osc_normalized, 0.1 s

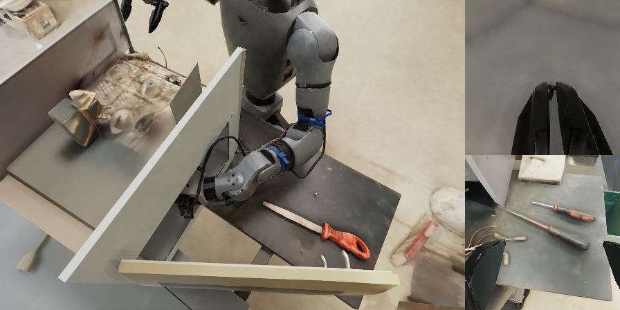R 163 -279 147, 76 30 -57, 35 -93 -2, 82. L 383 110 61, 70 -63 -34, -66 -75 4, 7. Camera 392 333 581, -31 -33 -89, -74 68 1

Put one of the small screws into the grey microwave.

[0.000, 0.000, 0.000, 0.000, 0.000, 0.000, -1.00, -0.006, 0.006, 0.002, 0.001, -0.007, -0.001, 1.00]
